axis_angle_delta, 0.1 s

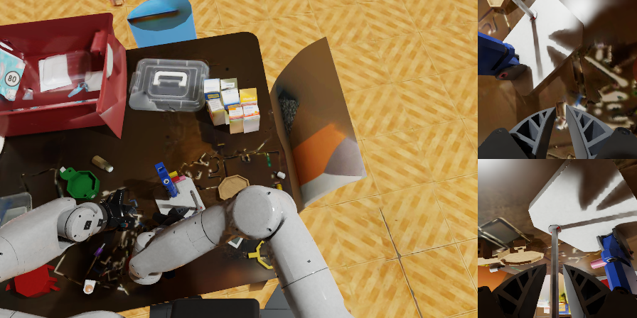R 351 119 112, 62 -24 -75, 37 93 0, 20. L 337 289 97, 27 -30 -92, -92 22 -34, 21. Camera 69 -40 1194, 38 2 -92, 1 -100 -1

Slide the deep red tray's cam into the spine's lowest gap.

right position: 0.2 0.0 0.2; rotation: -0.24 -0.85 0.47 0.7; gripper: 1.9
left position: 0.0 0.0 0.0; rotation: -0.27 -0.29 -0.92 0.1; gripper: 2.1
